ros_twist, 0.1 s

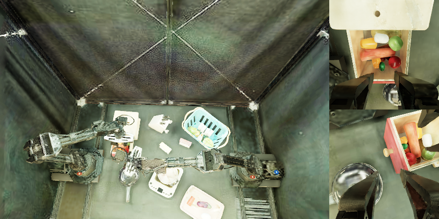R 19 216 128, 25 57 -78, 95 -30 8, 34. L 99 255 132, -12 4 -99, -6 -100 -3, 34. Camera -210 6 1259, 43 1 -90, 3 -100 0

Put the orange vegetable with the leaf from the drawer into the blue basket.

right_twist: {linear: {x: 0.000, y: 0.000, z: 0.000}, angular: {x: 0.00, y: 0.00, z: 0.00}}
right_gripper: {position: 0.034}
left_twist: {linear: {x: -0.002, y: 0.003, z: -0.007}, angular: {x: 0.02, y: 0.01, z: 0.02}}
left_gripper: {position: 0.035}
